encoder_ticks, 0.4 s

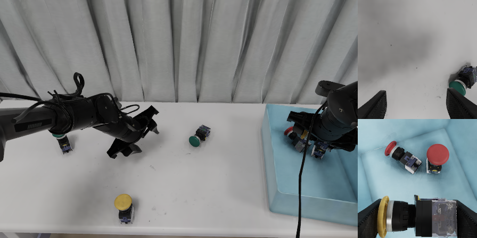R joints 0 100 -66 -24 36 46, 413 -353 137, 46 -25 -85, -51 -86 -3, 71. L joints -21 121 -83 -27 26 -38, 468 72 76, 44 -36 -82, 46 -69 56, 62. Camera 4 -11 556, 75 -1 -66, -1 -100 1
2047,3188,1297,1777,2458,2574,71,1804,3424,1105,1745,2349,1611,62

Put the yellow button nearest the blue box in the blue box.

2030,3268,1298,1699,2441,2711,31,1737,3451,1119,1847,2187,1693,62
